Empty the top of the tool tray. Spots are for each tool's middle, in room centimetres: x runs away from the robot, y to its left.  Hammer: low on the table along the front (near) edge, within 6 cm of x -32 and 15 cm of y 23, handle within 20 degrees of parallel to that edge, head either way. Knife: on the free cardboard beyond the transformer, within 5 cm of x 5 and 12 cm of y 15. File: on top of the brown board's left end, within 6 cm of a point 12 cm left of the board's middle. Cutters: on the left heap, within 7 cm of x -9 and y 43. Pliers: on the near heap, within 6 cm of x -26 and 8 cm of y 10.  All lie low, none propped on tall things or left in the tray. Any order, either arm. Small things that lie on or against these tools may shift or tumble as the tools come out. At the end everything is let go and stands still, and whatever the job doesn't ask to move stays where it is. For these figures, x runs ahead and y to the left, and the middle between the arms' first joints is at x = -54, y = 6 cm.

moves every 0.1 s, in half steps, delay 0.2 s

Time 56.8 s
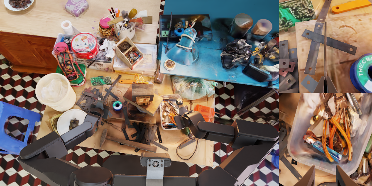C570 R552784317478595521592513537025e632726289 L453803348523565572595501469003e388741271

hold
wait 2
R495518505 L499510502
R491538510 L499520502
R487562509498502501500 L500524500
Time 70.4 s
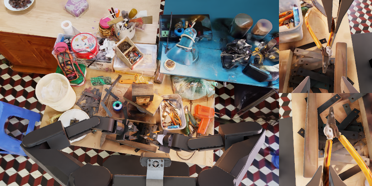C570 R520789292444581516526499597008e622736295 L499783299576563488485500401037e391735284

L531522484496498499500
L526522480
L518518486
L511512491
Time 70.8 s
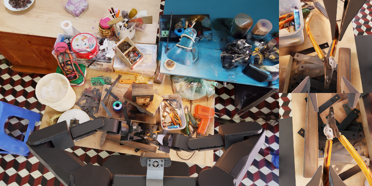C570 R520789292444581516526499597008e622736295 L505785298577563490486501401037e395739286

L508512492
L508516492
L511518491
L513516491
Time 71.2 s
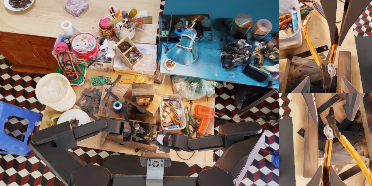C570 R520789292444581516526499597008e622736295 L507787298577563490486501401037e397741287

L510514492
L508512492
L504510493
L500508494
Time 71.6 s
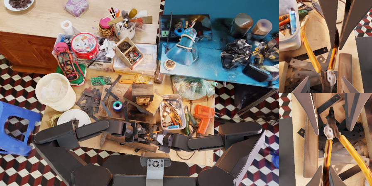C570 R520789292444581516526499597008e622736295 L510789297577563490486501401037e399744287

L497506495
L497506495
L499504496
hold
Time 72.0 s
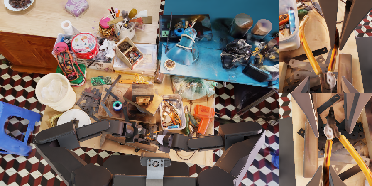C570 R520789292444581516526499597008e622736295 L510789297577563489486500401037e399744287

hold
hold
L498500499500498500463
L498500499500498500463
L499500498500500500476
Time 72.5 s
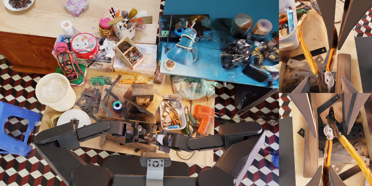C570 R520789292444581516526499597008e622736295 L510790296577563489486500401030e399745287

L501498498500500500482
L500498500500500500482
L500498500500500500482
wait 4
R500500500500500500519
R500500500500500500519
R500500500500500500516
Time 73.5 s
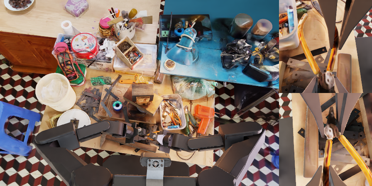C570 R520789292444581516526499597008e622736295 L510790296577563490487500401019e399745287

hold
hold
hold
hold
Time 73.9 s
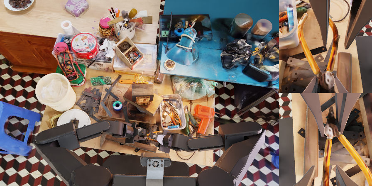C570 R520789292444581516526499597025e622736295 L510790296576564490487500401019e399744287

R509488498 L484500504500494500490
R516478496 L469498508500490500490
R527470499498504499500 L440502508499482504490
R531462500498506499500 L426496513499478502490
R530460504500506500500 L427492509499480502490
R527472507496512499500 L429494509499478502490
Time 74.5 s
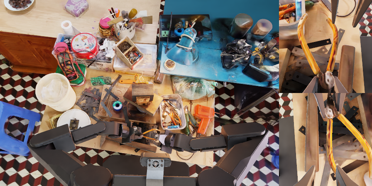C570 R523787291444581516528500596025e625734293 L503791299577564496496498400019e394741282

R526484518494518498500 L430492512500476500490
R524492519492520500500e521498477 L425494510499476502490
R517494513494512500500e516502480 L453494504499486502490
R518502511492518500500 L456494509499484502490
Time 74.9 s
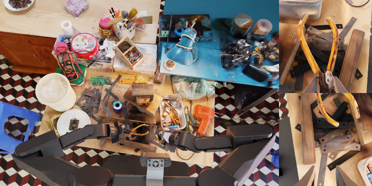C570 R528782294446582519536502593025e629731290 L489791302576565509513498401019e385734273

R523510515487524496500 L452494516500478500490
R523510515486522498500 L440498515499476502490
R525510521488526499496 L431502518499474504490e477468456
R530512525487530496500 L437502524498470501490
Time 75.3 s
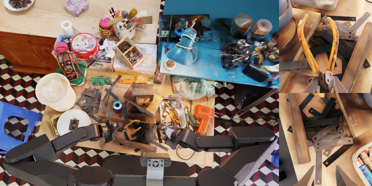C570 R531782297449583521548507588025e631731288 L479791305573566519527498404019e380728266

R524512519488522497500 L447504521498474501490
R525512521488524497500e509512482 L440506523498476506490
R529514523486530498500e508516479 L434506529499470504490
R524514519488524499500 L439508525499474504490
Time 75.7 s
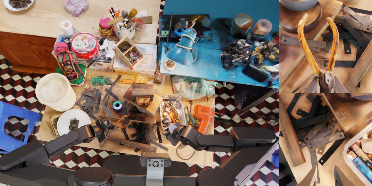C570 R535782302453585524562512578021e632731286 L468792309568567531544497410019e377722260

R525512521488524497500 L432514527498474506490
R530514525487530496500 L431512533498468506490
R523512521488524499500 L436512530498474506490
R520512518488522499500 L439514533498474506490
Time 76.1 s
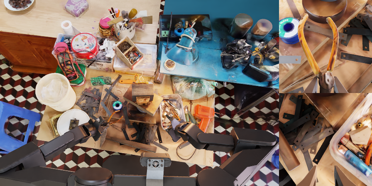C570 R539784306458587525575517564021e633733284 L458793314560567543560497420019e375718257

R525512523486528498500 L439520548499468504490
R519512520488522499500 L449518542499476504490
R516510519490522499500 L454522545499476504490
R516512519485526500500 L458526555499470504490
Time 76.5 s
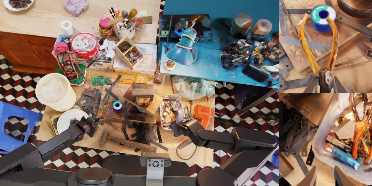C570 R544785311464590526585520548021e633734283 L447795321549569552574498433019e375717256

R510512517487522501500 L466526555499474502490
R513512520488522499500 L469524554500474500490
R516514519485524500500 L459524559499470502490
R513512520487522501500e490522497 L462522556499474502490
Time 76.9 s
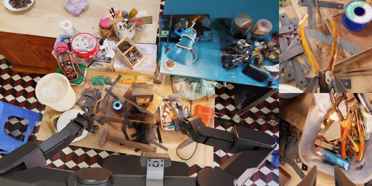C570 R548786316469592525592522532021e633736283 L439800329538571559585499448019e376721257

R510510517490520499500e490522497 L471516552499478502490e512536508
R506510514492516500500 L475508547501482502490e511532505
R503508511494512500500 L478508542504484499490
R506508510494512500500 L479518523498486499490
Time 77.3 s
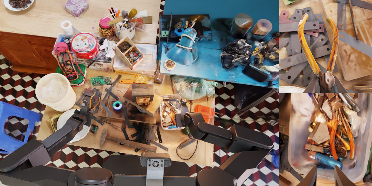C570 R552788320474594523596523516021e632738282 L433804338526572564593500462019e378726259

R501508502493508502500 L480518519498488501490
R498508501493506502500 L486508519500490500490
R498510499494506500500 L491506518500492500490
R498508499494506500500 L491504518500492500490
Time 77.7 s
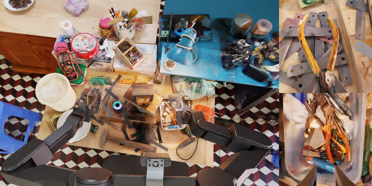C570 R554788322475594523597523508021e631739283 L429806342520572566595500470019e379730260

R498506501494504500500 L491506518500492500490
R499506502494504500500 L490502522500492500490
R497504503 L492500521502494501490
R495502503 L495496517
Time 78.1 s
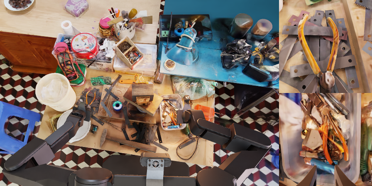C570 R555789323477595521597523504021e631739283 L428808343517573566597501474019e380732261

R494502500 L498494514
R492502498 L499494512
R492500498 L499494512
R492500500 L499494512
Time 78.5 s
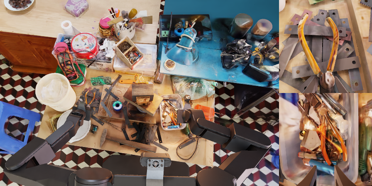C570 R555789323477595521597523503021e631739283 L427809344516574566597501476019e380732261

R496500501 L499494510
L500496508
hold
hold
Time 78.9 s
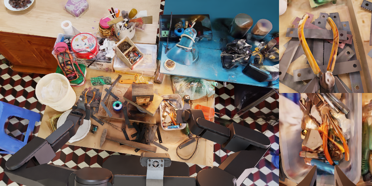C570 R554789323477595520597523503021e630740283 L427808346516573567597501476019e380733261

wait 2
R495518505 L500510500
R489538509 L500520500
R485562508 L501524498
R488574499 L500524494
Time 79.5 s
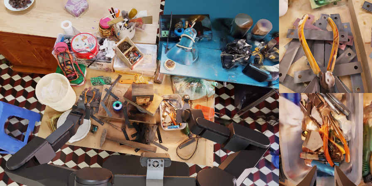C570 R553790324476595521597524503021e629741284 L427808346515572567597501477019e380733262

R492568498 L498520491
R496554501 L498520491
R501536498 L501516490
R500532494 L503516490
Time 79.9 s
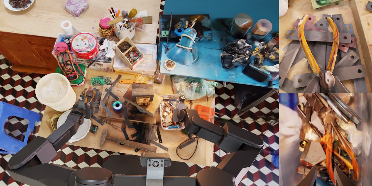C570 R550800327475595521597525503021e626746284 L426810348515572568597501477019e381735262

R500532494 L503516490
R498534493 L503518490
R498532491 L503518488
R498528493 L501516488
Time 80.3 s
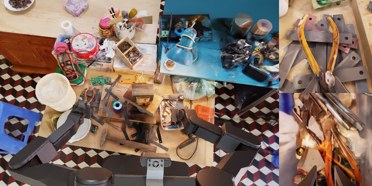C570 R550804328476595521597525502021e624748284 L426811348515571568597501478019e381735262

R498526491 L502518486
R499528489e494520486 L502520486
R499528489e494520486 L502522486
R498526485 L502520484
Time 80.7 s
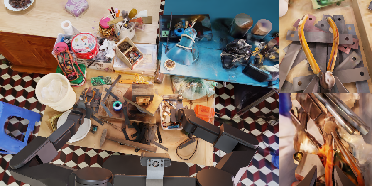C570 R549807329476595521597524502021e623750284 L426811348515571569597501478019e382736263

R502512494 L502518484
R504508495 L502516484
R502508494 L502516484
R502508494 L502516484
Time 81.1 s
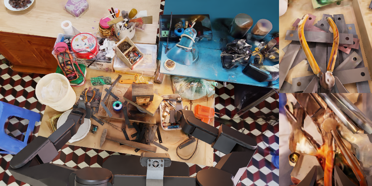C570 R548810328476595520597524503021e622752283 L426812349515571569597501478019e382736263

R502508494 L501514488
R502504494 L501510490
L501510490
L500510492
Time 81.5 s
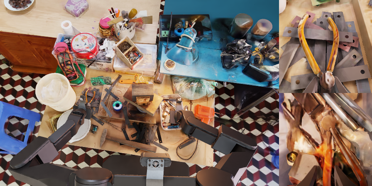C570 R549811327477595520597523502021e622752282 L427812348515571569597501477019e382736263

L500508492
L502508492
L500508494
L501504496
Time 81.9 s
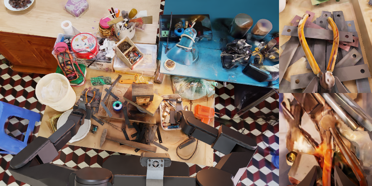C570 R549811327477595520597523502021e622752282 L427813348515571568597501477019e382736263

hold
hold
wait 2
R500502500500500500479 L500500500500500500514
R500502500500500500479 L500500500500500500514
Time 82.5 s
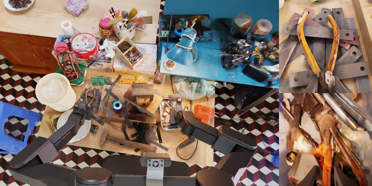C570 R549811327477595520597523502021e622752282 L427813347515572568597501477019e382736262

R500500500500500500491 L500500500501500498513
R500500500499500502491 L499488512
R500500500499500502491 L496484515
L496488513
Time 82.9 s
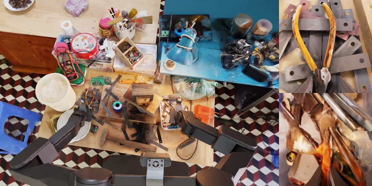C570 R549811327476595520597524503010e622752282 L427816345516574566597501476031e382737262

L497490510
L498492508
L498494506
L499496504
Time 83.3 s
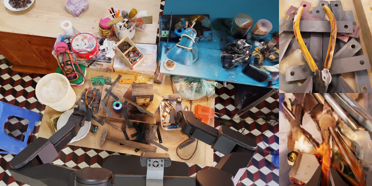C570 R548811327476595520597524503009e622753282 L427815345516573566597500476031e382737262

L499496504
L499496504
L501496502
hold
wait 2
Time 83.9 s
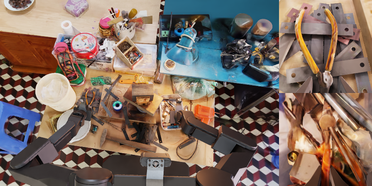C570 R548811327476595520597524503009e622753282 L427815346516573567597500477031e382736262

R501494496 L499490496
R500488494 L500480494
R499464489 L498460485
R494442484 L499440475
R490420491506496502491 L499442473
R488408499508494500491 L507454475
R486422505508494500491 L515474475
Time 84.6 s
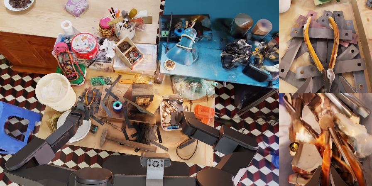C570 R549806324477596518597523499009e623751282 L425807345515572568598501478031e380732260

R481434493508486500491 L516480473
R481442478509480498491 L512482472
R477456464514470495491 L512482470
R472472457516462494491 L514480471
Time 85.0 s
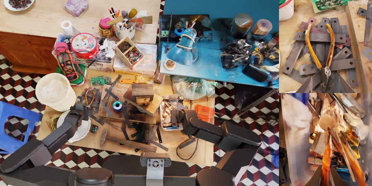C570 R547793322476595518597524504009e624745287 L426801343515572568597501478031e378728259

R470490444512460495491e497490512 L516480471
R472490444512460495491e495494511 L516480473
R474490445512462495491 L516480473
R472492443510460492491 L516482471
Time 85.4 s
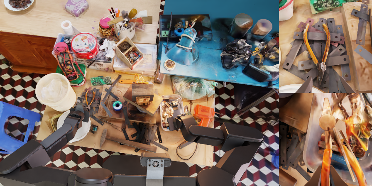C570 R543789314475594521594519528009e624741290 L428798340515572568597501478031e377725257

R465492455512460495491 L516480471
R454498462514460495491 L514482471
R438514477511462497491 L514480473
R422524489511462497492e437522541 L514482473
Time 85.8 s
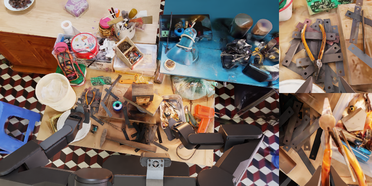C570 R538790305475594521585511551009e622740293 L429794337515572568597501478031e376723256

R443520505509474496491e451522528 L513488477
R448532507505478495491 L512488478
R443538503507474496492 L511488476
R439536504507476496492 L511488476
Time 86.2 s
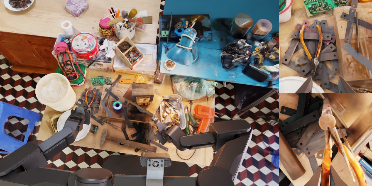C570 R527793303472594521572506569009e613743299 L431791335515571568597501477031e375721256

R440538506507478496491 L511486476
R445540510509480496491 L511486476
R453540514509486496491 L510488478
R469542516507494496491 L510488478
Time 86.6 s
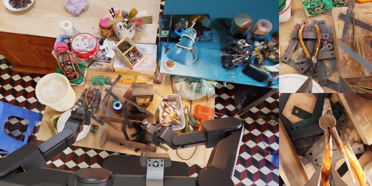C570 R517800301470594518560503580010e605746303 L432788334515571568597501478031e375720255

R481542516505498497491 L510490478
R486544513 L508490477
R492540508504500495491 L508492479
R498540508502500494491 L508492479
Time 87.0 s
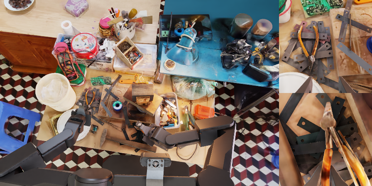C570 R510805303468593519555501584010e599748305 L433786332515571568597501477031e375719254

R500538506502500494491 L508492479
R502536507500502494491 L508492479
R505536505500502494491 L507494481e498498491
R505534504500502494491e494518490 L507496481
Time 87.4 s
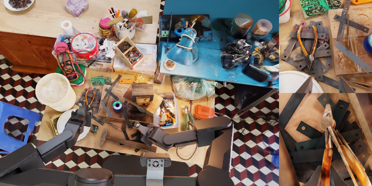C570 R508808303468593520554501584010e597750304 L434784331515571568597500477031e374718254

R506532502500502494491 L509494484
R506530502 L511492484
R504524501 L508494486
R504518501 L506496487
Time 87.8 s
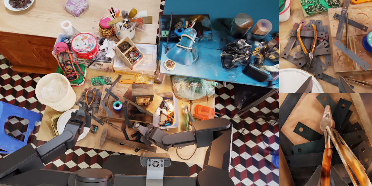C570 R508811304468593520554500584010e596752303 L434783330515572568598500478031e374718253

R504514501 L503498488
R504514501 L503498488
R502514501 L503498488
R504514501 L503500490
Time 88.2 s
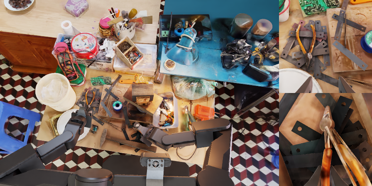C570 R508812304468593520554500584010e596752303 L435783329516572568597500478031e374718253

R504512501 L502500494
R504512501
R504512501
R504510501
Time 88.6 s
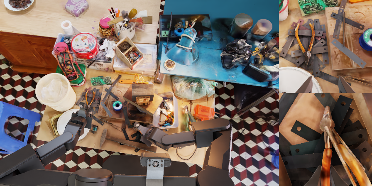C570 R508813304469593520554500584010e596753303 L435783328516572567597500477031e374717253

R504510501
R504510501501500496515
R504510501501500496515
R502510501501500498513
R493498494
R493496494
